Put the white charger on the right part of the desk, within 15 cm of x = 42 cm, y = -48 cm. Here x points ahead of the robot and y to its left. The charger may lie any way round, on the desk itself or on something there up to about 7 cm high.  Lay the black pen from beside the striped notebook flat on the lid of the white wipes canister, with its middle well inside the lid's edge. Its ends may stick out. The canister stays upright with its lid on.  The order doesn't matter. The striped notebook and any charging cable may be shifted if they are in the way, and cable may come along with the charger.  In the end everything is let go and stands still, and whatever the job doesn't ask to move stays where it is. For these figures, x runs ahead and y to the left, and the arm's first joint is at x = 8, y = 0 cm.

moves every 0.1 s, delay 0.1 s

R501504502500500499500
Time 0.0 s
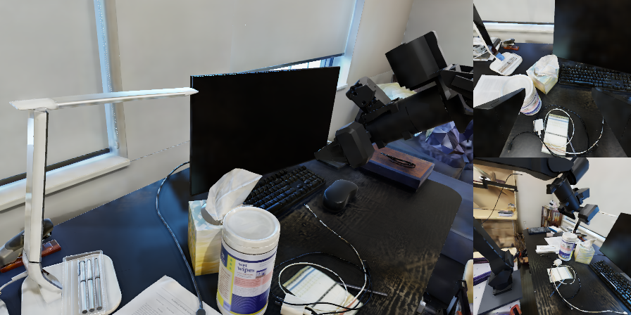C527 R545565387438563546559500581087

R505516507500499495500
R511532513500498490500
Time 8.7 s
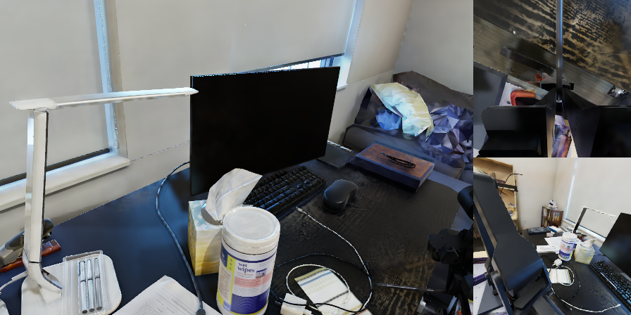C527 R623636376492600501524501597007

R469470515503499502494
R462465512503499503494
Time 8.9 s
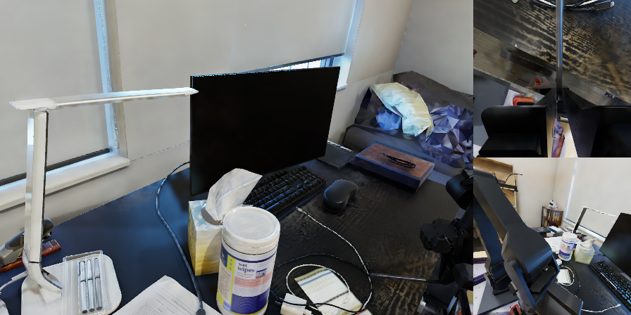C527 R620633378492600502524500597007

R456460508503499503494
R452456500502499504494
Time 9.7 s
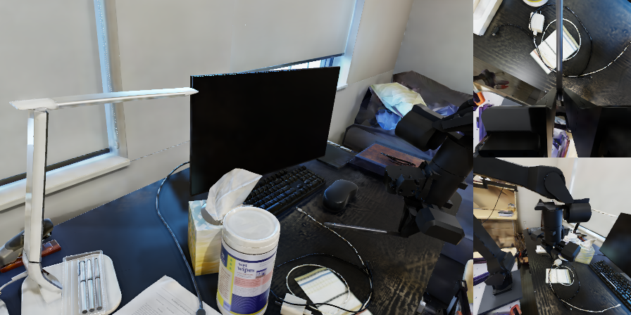C527 R584598372481598506520498598007

R487479479498499503494
R493487487
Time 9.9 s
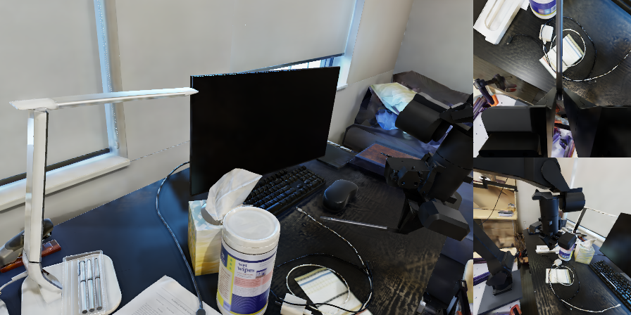C527 R580593367478597504519500598007

R497495494
hold
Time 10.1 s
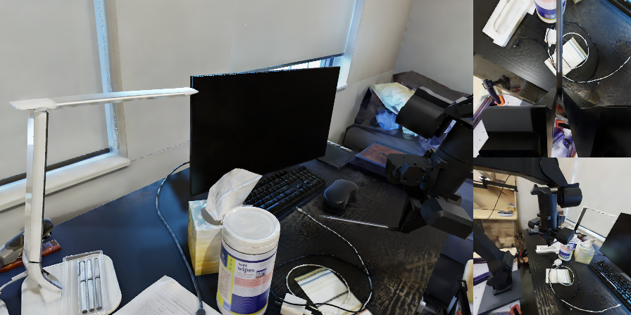C527 R579591364477597504519501598007

hold
hold
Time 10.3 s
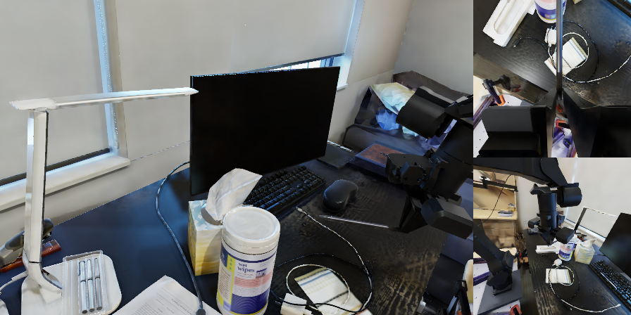C527 R579591364477597504519501598007

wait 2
R496498502
R484495507
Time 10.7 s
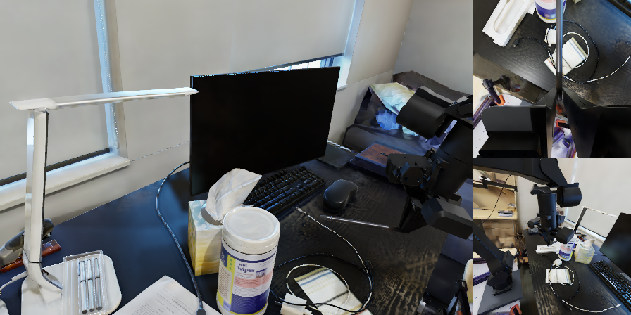C527 R579591364477597504519501598007

R467492513
R451491517
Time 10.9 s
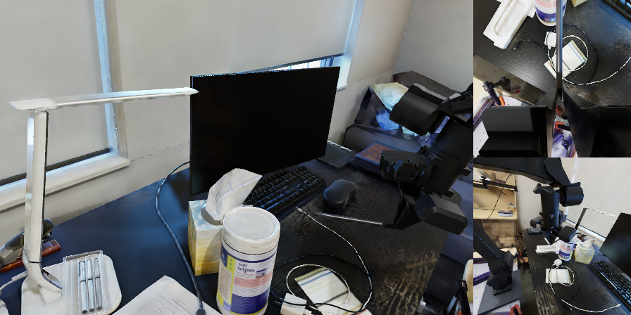C527 R575589366477597504519501598007

R439493515501500501494
R431497512
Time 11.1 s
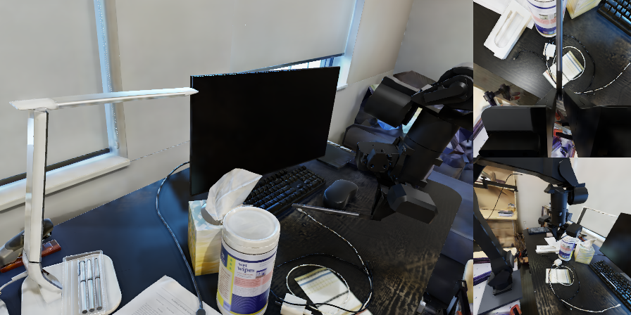C527 R564588369477597504519500598007

R429502506
R435506500500501501494
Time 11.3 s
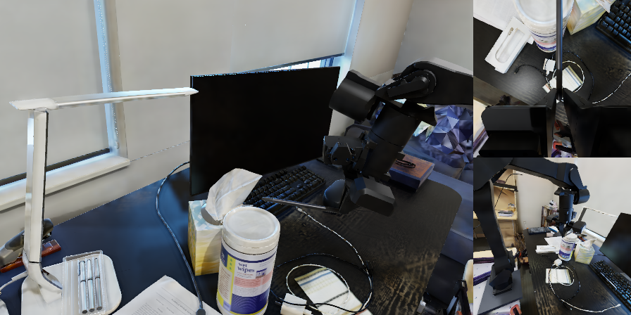C527 R550588371477597505519500598007

R448507496
R467506496
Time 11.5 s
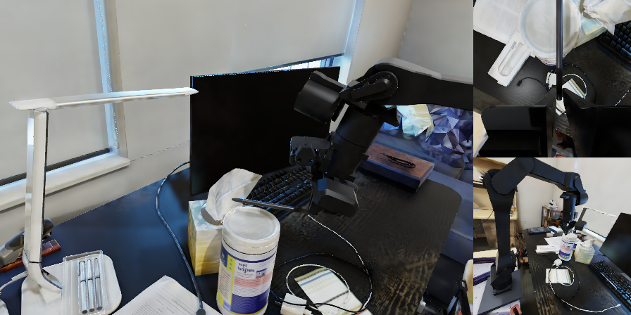C527 R540589371476597505519500598007

R487502499
R497501500
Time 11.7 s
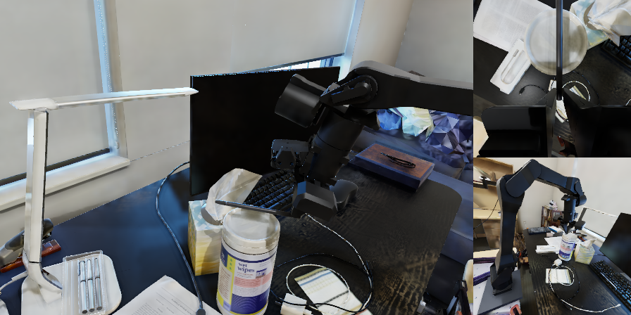C527 R532591370476597505519500598007

hold
hold
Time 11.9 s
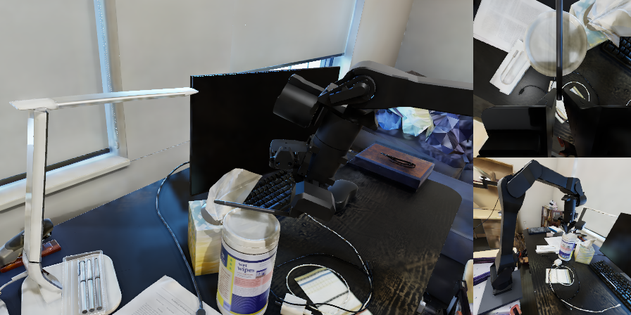C527 R532591370476597505519500598007

hold
R499503499
R499505500
R498506499
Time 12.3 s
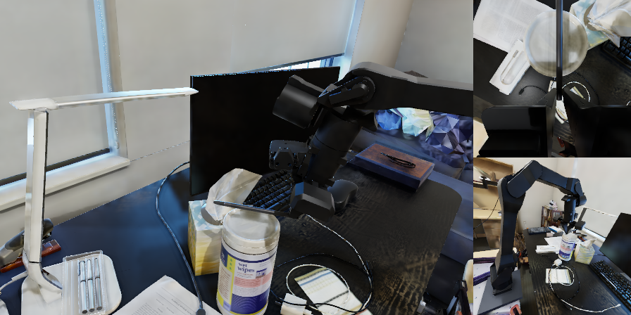C527 R531591370476597505519500598007

R498505499
R498505500
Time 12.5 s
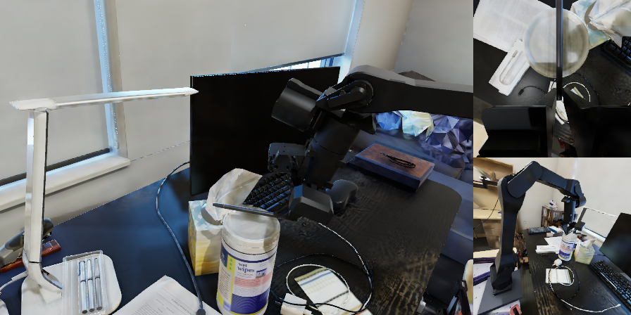C527 R531593370476597505519500598007

R499505500
R499504499
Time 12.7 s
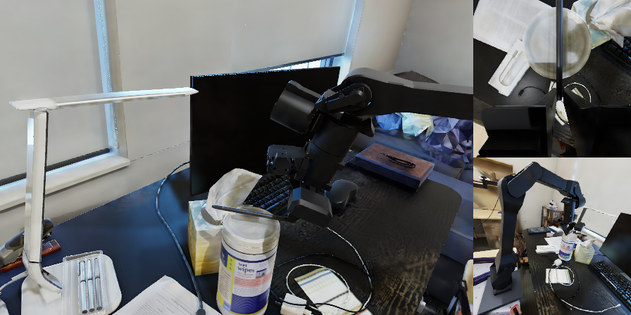C527 R531593370476597505519500598007

R499505499
R499504500
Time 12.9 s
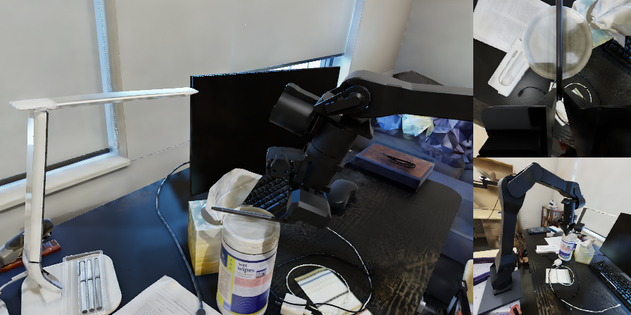C527 R531594370476597505519500598007

R499504500
R499504500
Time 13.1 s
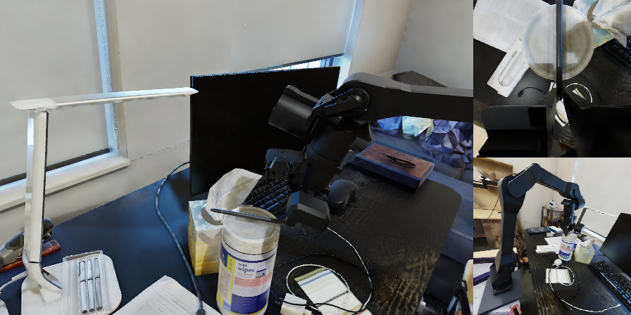C527 R530595370476597505519500598007

R500505500
R500505500
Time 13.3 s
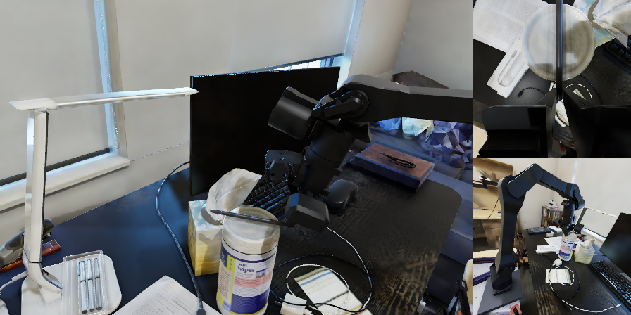C527 R530596370476597505519500598007

R500505499
R500503500
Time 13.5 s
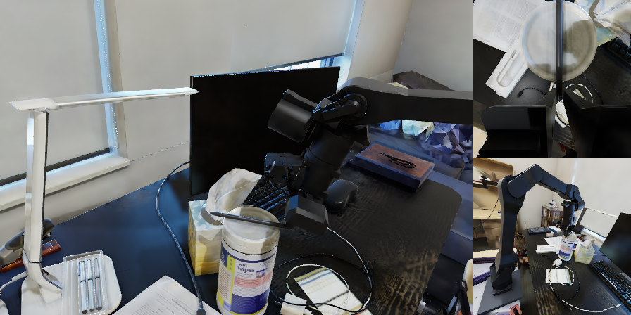C527 R530597370476597505519500598007

hold
hold
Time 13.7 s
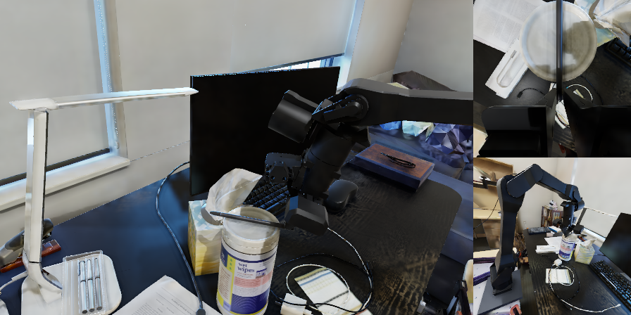C527 R530597370475597505519500598007

hold
hold
R500501500500500500540
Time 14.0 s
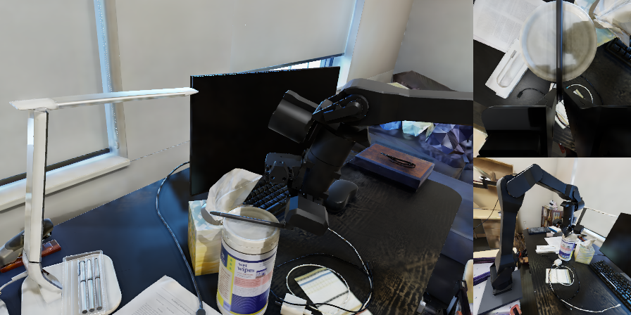C527 R530597370475597505519500598007

R500501500500500500540
R500500500500500500540
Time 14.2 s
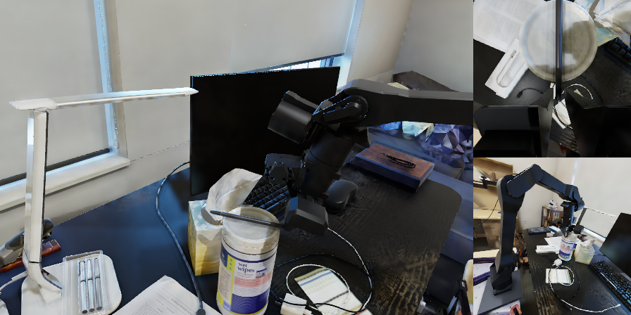C527 R530598370476597505519500598024

R499497500500500501531
R501492500500500501512
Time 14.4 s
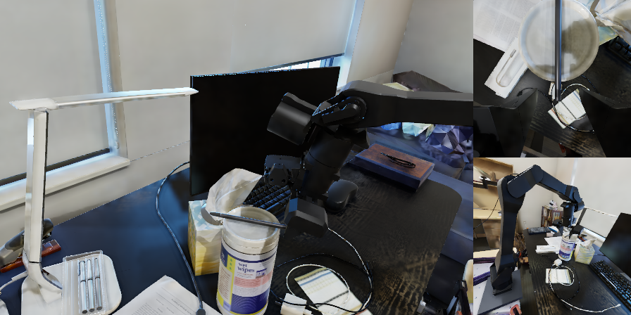C527 R530598370476597505519500598054

R503487499500500500506
R504485499
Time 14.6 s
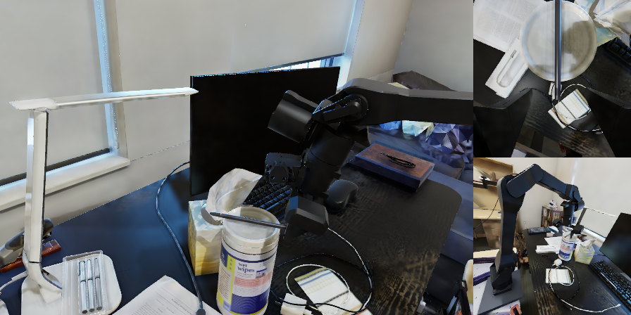C527 R530596369476597505519500598067

R502491500
R501497500
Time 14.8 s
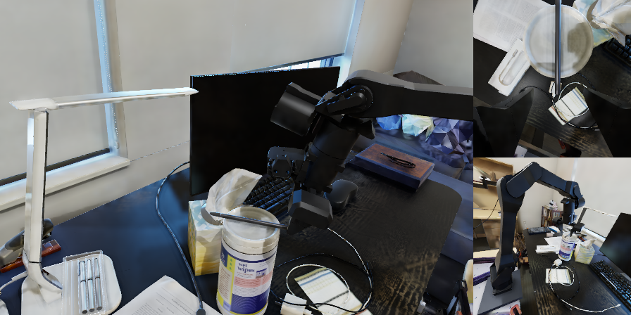C527 R531594369476597505519500598065

hold
hold
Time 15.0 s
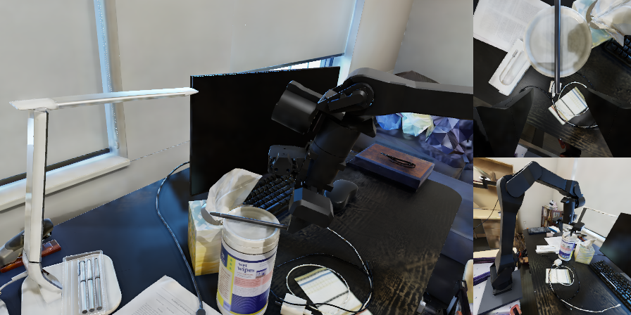C527 R531593369476597505520500598065

R501500500
R505500500500500502500
R511501500501501504500
R517503500501502506500
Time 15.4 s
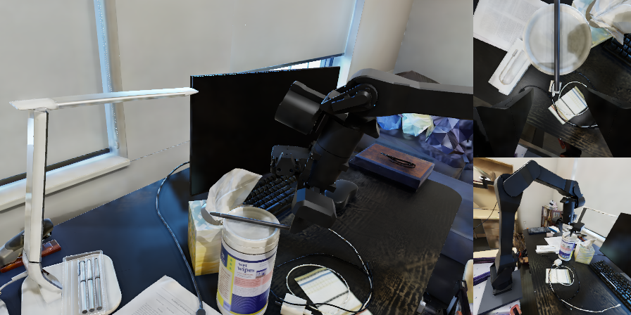C527 R533593369475597505520500598065

R521506499501502507500
R525509497501502508500
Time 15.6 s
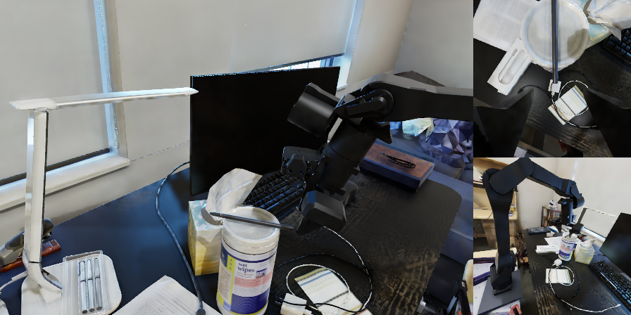C527 R536594369471595506521500598065

R527512496502503508500
R529515495502503509500
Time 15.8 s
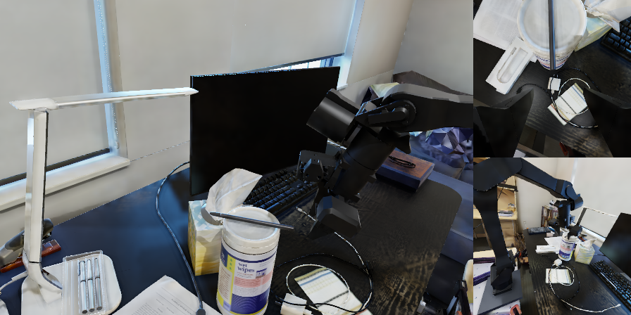C527 R542596369465593508523500597065

R529519494502503509500
R529522493502502509500
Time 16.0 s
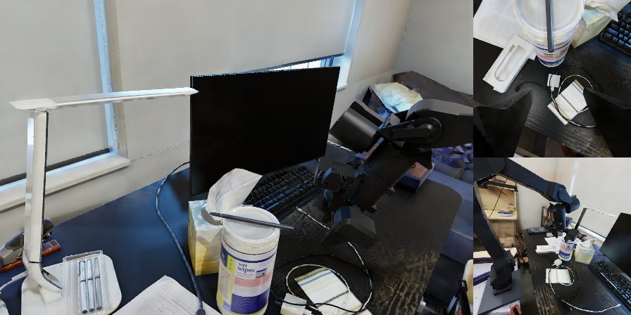C527 R548599368460591510525501597065

R526523493503502508500
R523524493502502508500
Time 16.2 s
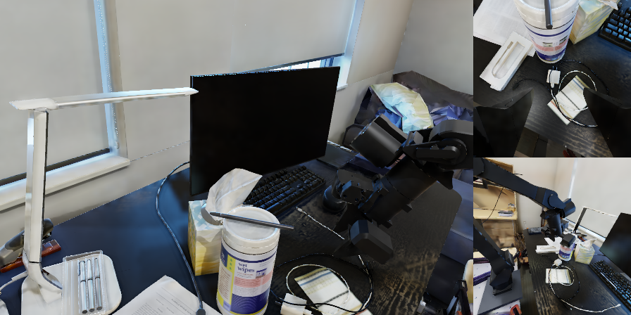C527 R554603366455588512527500596065

R520523493502502507500
R516520495502502506500
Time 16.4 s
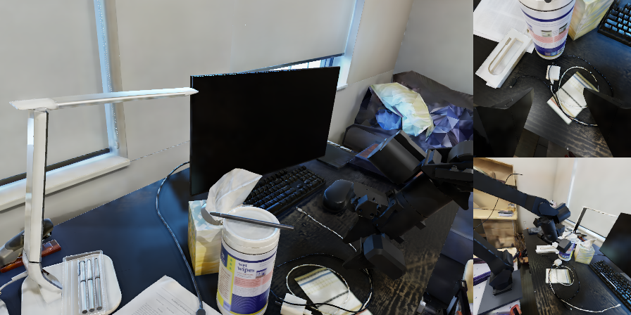C527 R557607365451586514528500596065

R512516496502501504500
R507509498501500503500
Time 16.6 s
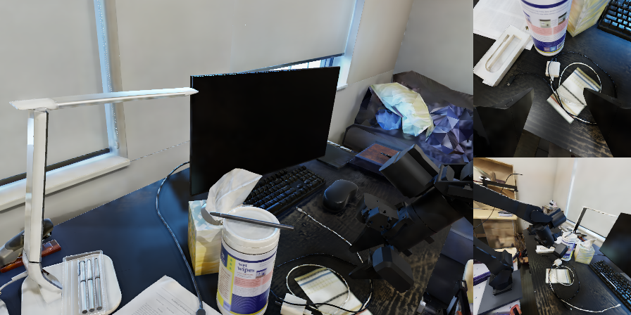C527 R561612364447584516530500596065

R503504499
hold
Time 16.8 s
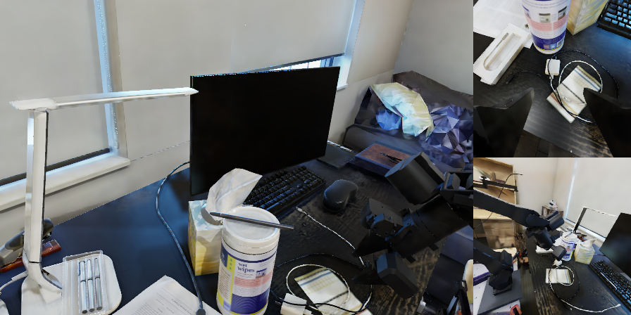C527 R562613363446583516530500596065

hold
hold
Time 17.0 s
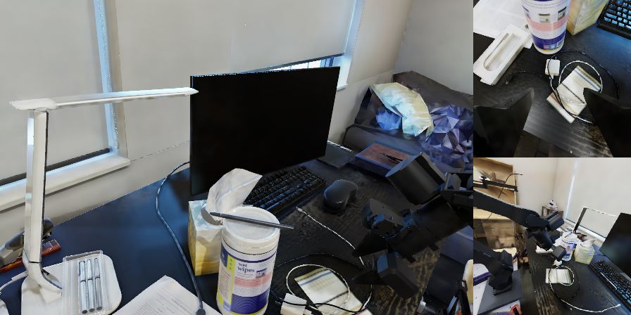C527 R562613364446582517530500596065

hold
R498501500
R493506503501501500500
R487513506501502500500
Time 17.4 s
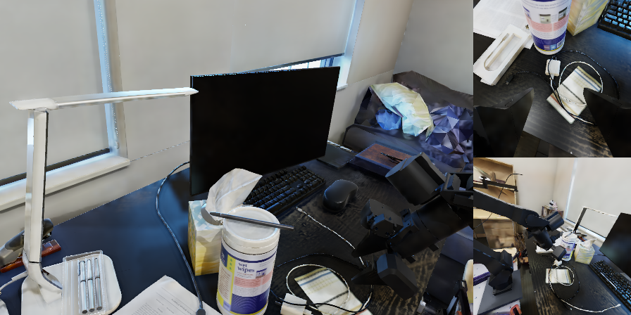C527 R562614363445582516529500596065

R483520507501503501500
R480525507500503501500
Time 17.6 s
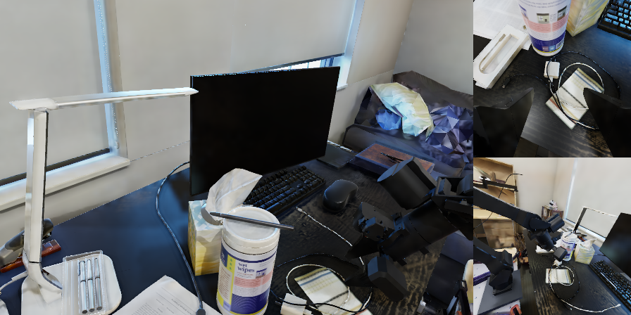C527 R560616364446582518530499595065

R479528506501503502500
R479530504501503502500
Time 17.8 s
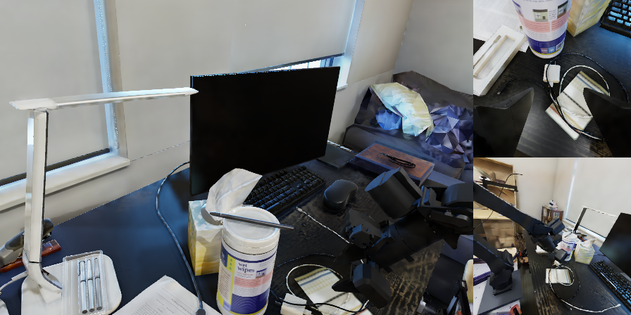C527 R556621366445582519532500595065

R482531501501503502500
R485530499500503502500
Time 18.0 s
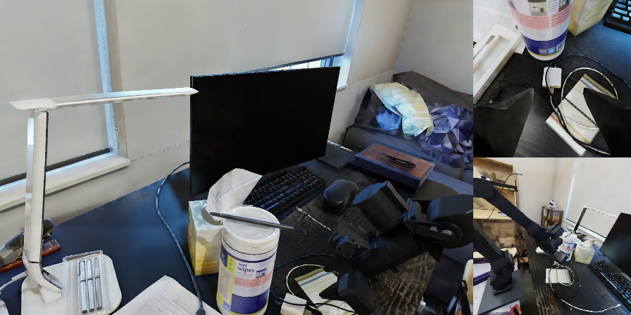C527 R552627367444581521534499594065

R489526498500503502500
R492522497500503502500
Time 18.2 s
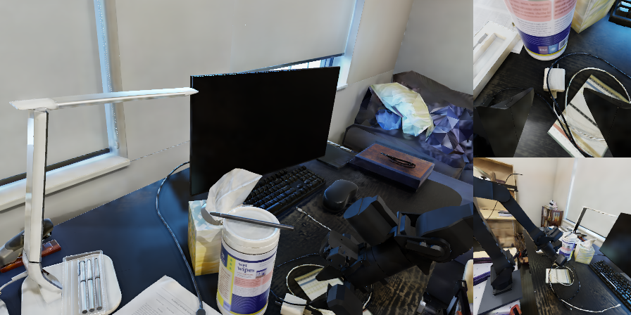C527 R548634366443579522536500593065

R495517497
R497510498501501501500
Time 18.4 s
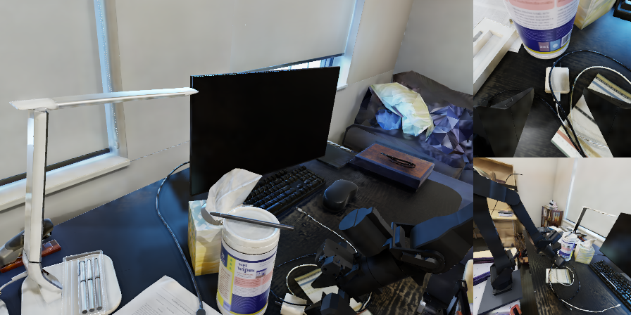C527 R546638365443579523538500593065

R500504500
hold
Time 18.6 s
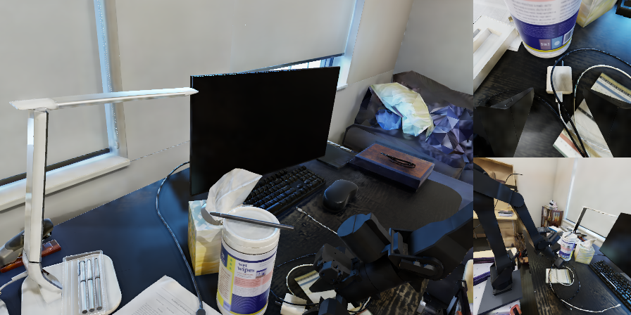C527 R546640365442578524538499592065

hold
hold
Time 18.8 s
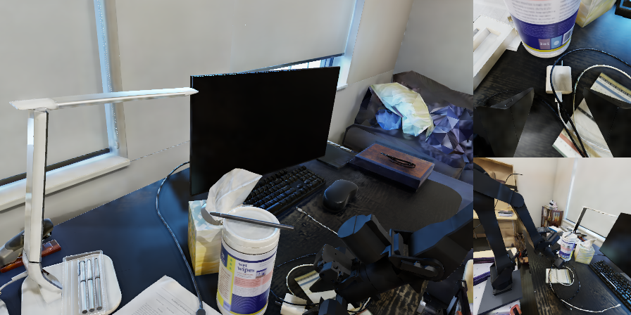C527 R546640365443578525538499592065

hold
R497503501500501501500
R495506503501501503500
R495507504502501504500
